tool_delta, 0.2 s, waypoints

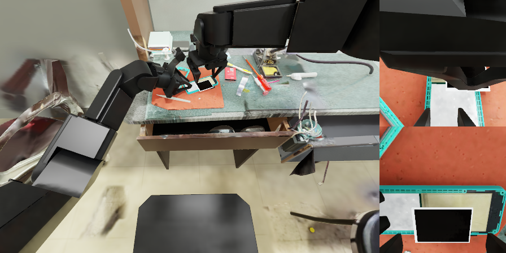R 51 379 407, -1 100 1, 92 1 40, 65. L -10 401 399, 76 55 34, 40 1 -91, 22. Base. Camera 429, 0 87 49, 100 0 0

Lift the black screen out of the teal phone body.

R502500500500501500502 L493503502499498500499 B500500500
